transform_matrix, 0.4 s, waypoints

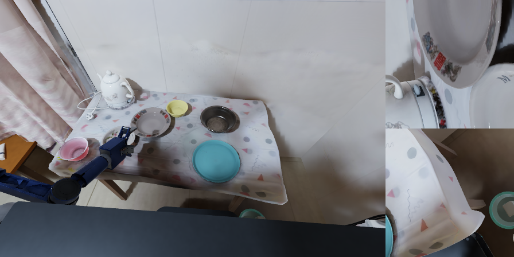R 251 -501 395, 56 6 -83, -49 -78 -39, 75. L 425 284 95, 87 -16 -46, -45 9 -89, 67. Base. Head 4 51. Camera 21 6 671, 62 4 -78, 7 -100 0
right matrix: 0.666 -0.492 0.561 0.251 -0.626 -0.777 0.062 -0.501 0.405 -0.392 -0.826 0.395; gripper: 0.075
left matrix: -0.179 -0.453 0.873 0.425 -0.984 0.088 -0.156 0.284 -0.006 -0.887 -0.461 0.095; gripper: 0.067
base: 0.000 0.000 0.000
head: 0.069 0.888

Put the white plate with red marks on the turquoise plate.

right matrix: 0.666 -0.492 0.560 0.251 -0.626 -0.777 0.062 -0.501 0.405 -0.392 -0.826 0.395
left matrix: -0.179 -0.456 0.872 0.444 -0.984 0.089 -0.156 0.281 -0.007 -0.885 -0.465 0.045; gripper: 0.025
